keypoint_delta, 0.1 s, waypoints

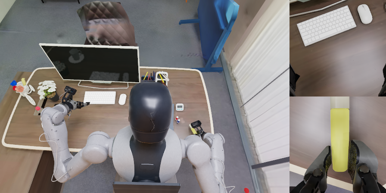R 387 1264 363, -19 88 43, 92 1 38, 24. L -445 995 534, 32 59 74, 92 -1 -39, 121. Camera 1342, -1 87 49, 100 1 0

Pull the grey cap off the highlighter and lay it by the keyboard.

R498470529526501511482499493 L500510501506499493510501503
